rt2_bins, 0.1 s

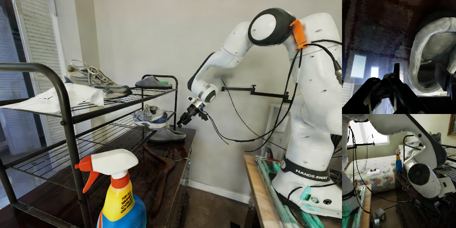R 565 -231 84, 57 30 -77, -44 90 2, 55. Camera 324 576 405, 34 -90 -28, -93 -36 4

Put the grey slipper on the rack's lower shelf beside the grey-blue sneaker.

0 131 130 125 128 128 128 98
